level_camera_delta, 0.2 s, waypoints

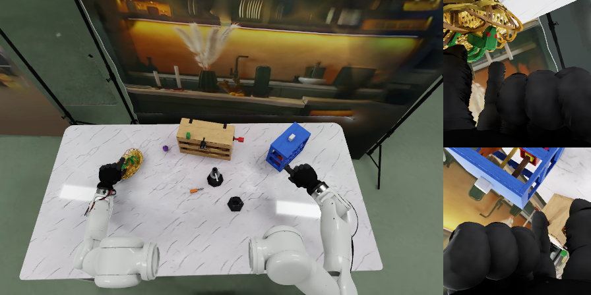R 317 1121 514, -45 83 32, 29 48 -83, 34, tips -5 -123 194, 0 -178 195, 10 -130 121, 20 -128 110, 29 -125 98. L -490 1231 602, 28 73 63, -21 -59 78, 31, tips -44 135 183, -41 185 184, -16 137 116, -2 136 108, 9 134 100. Camera 1298, 0 87 50, 100 0 0

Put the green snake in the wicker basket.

R500500500500500500503t500500500i500500500 L501497501501501500504t499499500
